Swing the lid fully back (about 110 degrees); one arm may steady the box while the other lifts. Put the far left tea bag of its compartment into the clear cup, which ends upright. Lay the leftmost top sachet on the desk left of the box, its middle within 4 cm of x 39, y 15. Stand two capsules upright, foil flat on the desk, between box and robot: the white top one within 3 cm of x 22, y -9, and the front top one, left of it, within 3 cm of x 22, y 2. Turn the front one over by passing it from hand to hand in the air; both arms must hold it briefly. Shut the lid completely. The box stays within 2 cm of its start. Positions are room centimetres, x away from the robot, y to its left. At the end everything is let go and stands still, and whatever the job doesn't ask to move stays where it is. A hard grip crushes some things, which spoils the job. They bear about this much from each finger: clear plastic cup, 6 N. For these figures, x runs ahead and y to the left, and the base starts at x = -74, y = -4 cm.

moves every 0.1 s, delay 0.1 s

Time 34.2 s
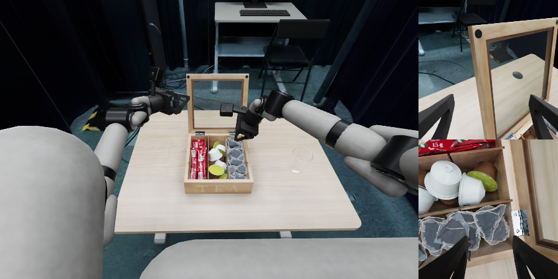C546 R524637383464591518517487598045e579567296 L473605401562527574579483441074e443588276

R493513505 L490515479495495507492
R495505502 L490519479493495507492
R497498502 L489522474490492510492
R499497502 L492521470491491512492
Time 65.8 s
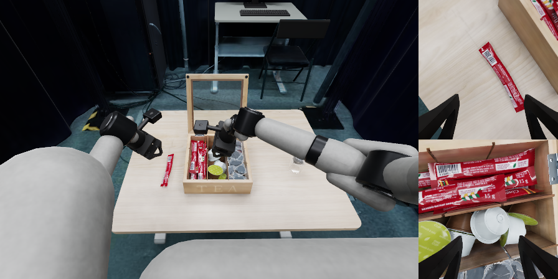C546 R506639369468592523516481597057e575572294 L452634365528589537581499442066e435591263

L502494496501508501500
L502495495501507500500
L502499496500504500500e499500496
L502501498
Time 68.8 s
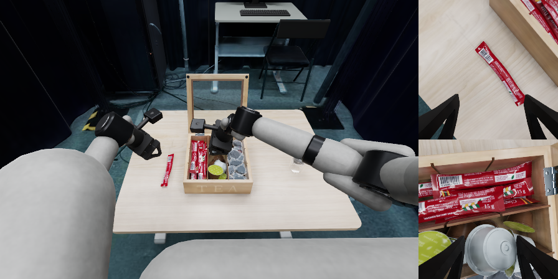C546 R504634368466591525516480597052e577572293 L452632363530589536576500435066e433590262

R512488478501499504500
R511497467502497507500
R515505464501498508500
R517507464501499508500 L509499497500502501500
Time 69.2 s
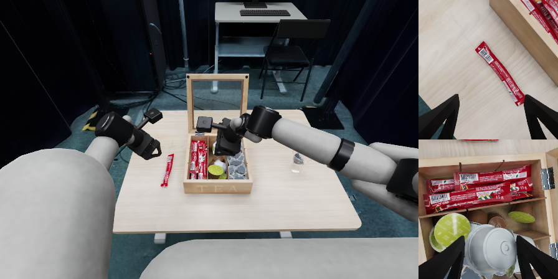C546 R508631358458587526515478596052e589572286 L452632363530589536576500435066e433590262

R514503465503498509500 L519499495500504501500
R512504465503497508500 L524498494500505502500
R513507466502498507500 L526499493499506503500
R513505467502499508500 L531497493499507504500
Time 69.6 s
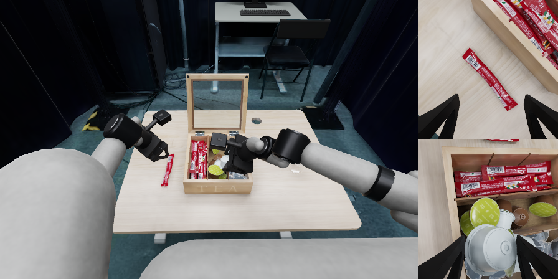C546 R513632345448580529514474596052e601574274 L462633360531589532571500429066e433590262

R512504467502498508500 L533495494500508504500
R509505476501499505500 L519493499501504503500
R506509480501501505500 L519495497501504503500
R504510480502503507500 L527496495501506504500
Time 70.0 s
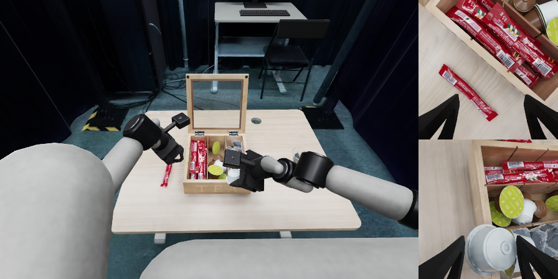C546 R517634336441574532516471594052e608574264 L472632358530591529564503424066e434589265

R504514475501503507500 L536496492500508503500
R504512481500503504500 L520495498500504503500
R501513485500504504500e503498493 L521494499501505503500
R498515488502506506500e500502493 L528495496501506504500
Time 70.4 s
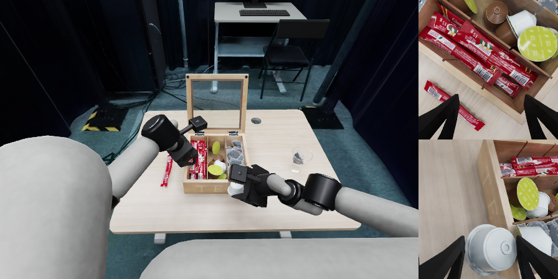C546 R517638329437568537523470593052e610575257 L484631355529592526556505417066e435587269

R501521488501507505500 L535496493500507503500
R503517491500505503500 L521496498500504503500
R500513492500504503500 L515500500500503504500
R499511494501504503500 L515506498500502504500
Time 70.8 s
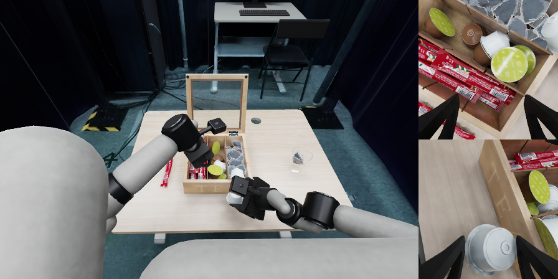C546 R518645325436564543531470590052e609577254 L495631353528593522548506413066e438585273

R500511494501504502500 L517507496499502503500
R498509495500503502500 L513505498500501503500
R499504498 L506501502
L503503501500500502500
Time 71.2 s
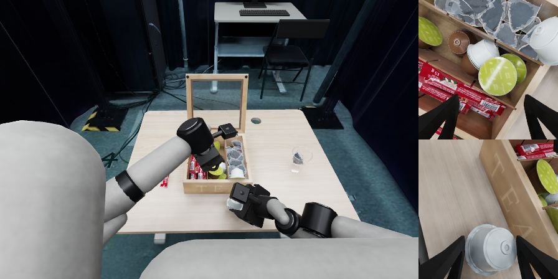C546 R518649323437563546535471589052e609579252 L502634351526594520545506411066e441585276

R500498501 L501506500
L502507499499499503500
L502506499
L502506500
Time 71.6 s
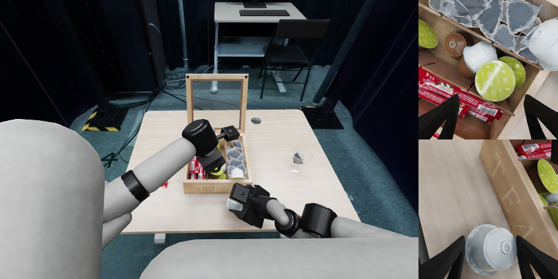C546 R518649323437562546536471589052e608580252 L503637351524595519545506411066e443585277

L502505501500499502500
L502506499e503497504
L501503499
hold
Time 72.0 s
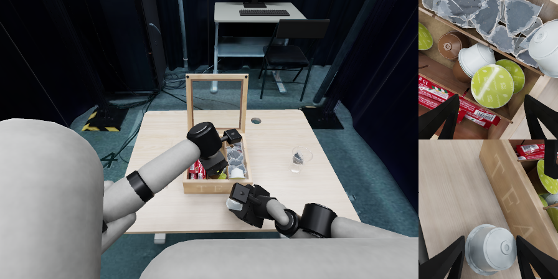C546 R518649323437562546536471589052e608580252 L504639351523596519546507411066e444585278

L498499500
hold
hold
hold
hold
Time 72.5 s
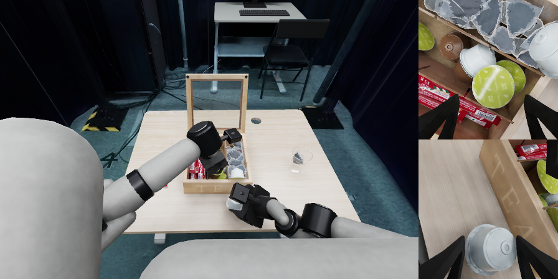C546 R518649323437562546536470589052e608580252 L504639351522596519546507411066e444585278

R500505500500499499500
R500511500500499498500
R499514499500498497500
R497513498500498497500
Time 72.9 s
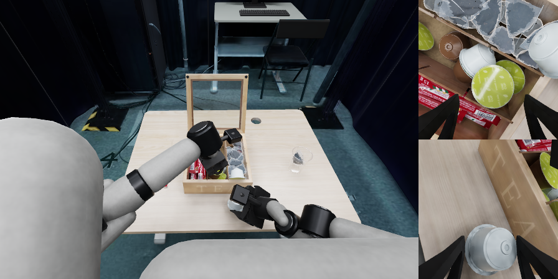C546 R519652325439563547535468588052e607581252 L504639351522596519546507411066e444585278

R496511497499498498500
R497511496
R497510497
R497509497
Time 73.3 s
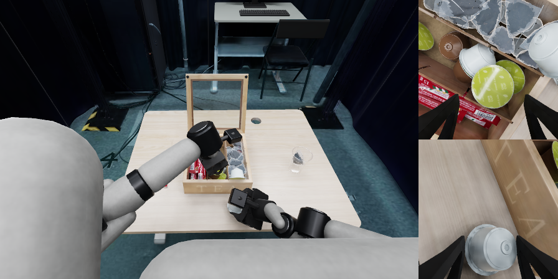C546 R519657324440565547533467588052e606583253 L504639351522596519546507411066e444585278

R497504497499498500515
R497501498499498500515
R498500498499499500510
R498500498
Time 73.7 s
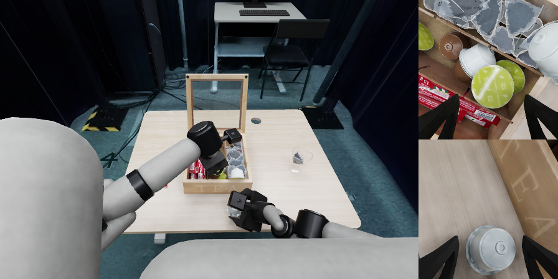C546 R518658324439565546533467589066e605584252 L504639351522596519546507411066e444585278

R498500498
R498500498
hold
R499488499
R500476500
R503469499498500502500
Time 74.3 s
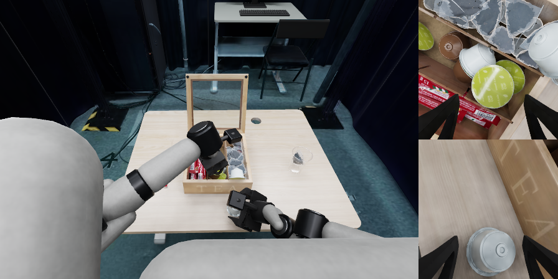C546 R517654323438564546532468589066e607582252 L504639351522596519546507411066e444585278

R510469500495500504500
R517479499491501508500
R521486500489502511500
R521491498488502512500
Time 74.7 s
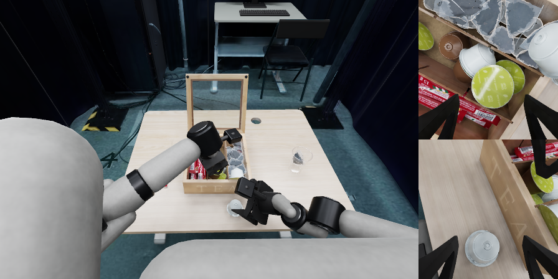C546 R522644324432561540537482591066e612574253 L504639351522596519546507411066e444585278

R521493497488501512500
R522495496487501513500 L504495498501505501495
R523497496486502512500 L508490496503509502495
R523496497487502512500 L512484495505513503492
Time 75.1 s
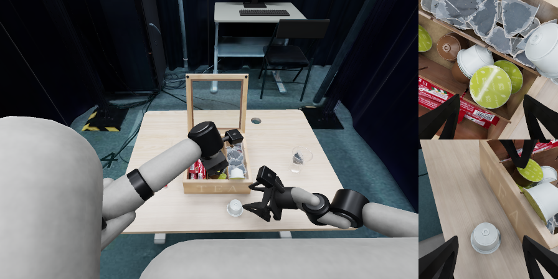C546 R529641323421554531539505592066e616567252 L505638350521596519541509409061e443583279

R522494498488502513500 L517480494506516503492
R523494498487503512500 L519482493507517503492
R522494498487502512500 L518487493508517503495
R520494499488502512500 L518495491507515503500
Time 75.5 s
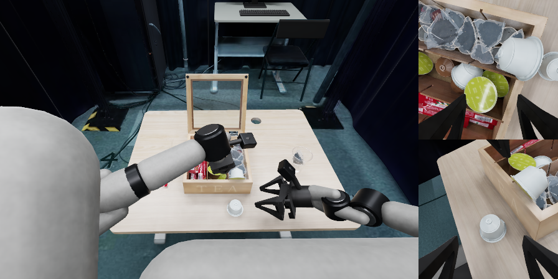C546 R537638322413543523538529588066e618563252 L513633346522595522519518403050e441578281

R518495500490502510500 L516498493506513502500
R514495499492502508500 L514498496505510502500
R513495500494502507500 L509497498504507501500
R512496501494501507500 L508497499503505501500
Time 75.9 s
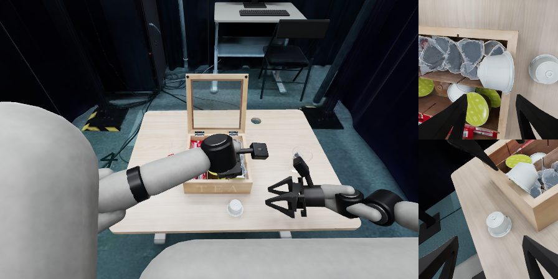C546 R542636322408534521535544583066e619561252 L518633342523595524504523403049e440577282

R511497500494501506500 L506498500502504501500
R509496501495502505500 L505498500502504500500
R507497500496501504500 L504498501502503500500
R509498500496501503500 L502498501
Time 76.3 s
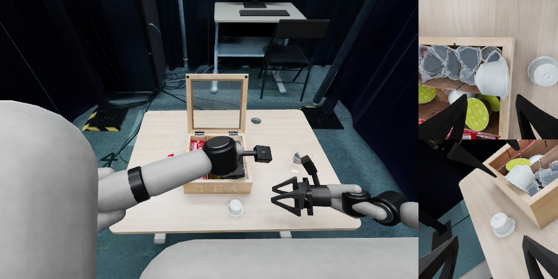C546 R545635322406528519532552579066e619560252 L520633342523594524500525403049e441576282

R509497500495501504500 L502498501
R508498500496501503500 L501497502
R506500500497501501500 L500497502
R503499500 L501497502
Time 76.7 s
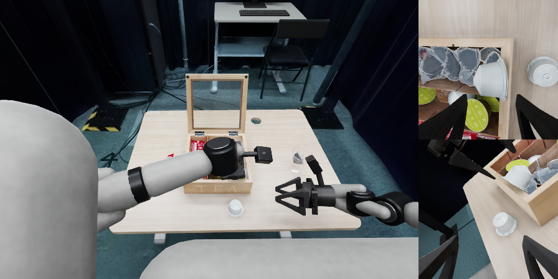C546 R547634322405525519530556577066e620560252 L520634342523594524500525403049e441576282

R502499501 L501498501
R502499501
R502499501
R502499500
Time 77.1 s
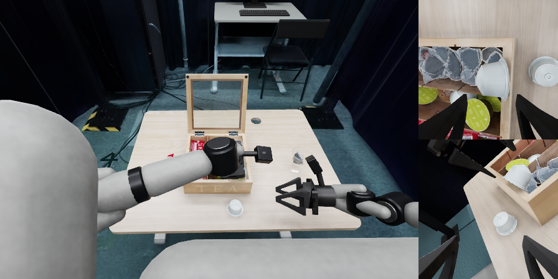C546 R547634322405525519530557576066e620560252 L520633342523594525499526403049e441576282

hold
hold
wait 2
L502505502
L504511504
